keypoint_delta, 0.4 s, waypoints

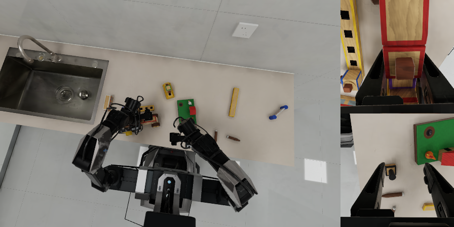R 86 796 38, -14 97 21, 5 -20 98, 49. L -178 855 113, 21 98 4, 20 0 -98, 31. Camera 950, -1 98 19, 100 1 0

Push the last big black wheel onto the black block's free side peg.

R500500500499501496500499505 L500502499489501532502501470
